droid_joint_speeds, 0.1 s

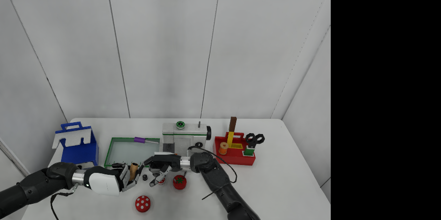R joints -41 -9 28 33 12 4 56, 401 86 124, -76 62 17, 62 78 -6, 52, tips -62 116 175, -56 190 167, -41 122 106, -59 127 97, -85 124 93. L joints -47 61 -73 1 98 12 61, 401 127 182, 75 -58 -31, -58 -81 9, 26, tips -6 129 185, -6 175 180, 5 124 115, 24 130 113, 45 130 116. Camera 9 5 828, 74 1 -67, 0 -100 -1

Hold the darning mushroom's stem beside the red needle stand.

[0.01, -0.06, 0.17, 0.06, 0.61, 0.06, -0.15, 0.50, 0.000, 0.000, 0.000, 0.000, 0.000, 0.000, 0.000, 0.000, 0.000, 0.000, 0.000, 0.000, 0.000, 0.000, 0.000, 0.08, -0.17, 0.31, 0.06, 0.24, -0.16, 0.13, 1.00, 0.000, 0.000, 0.000, 0.000, 0.000, 0.000, 0.000, 0.000, 0.000, 0.000, 0.000, 0.000, 0.000, 0.000, 0.000]
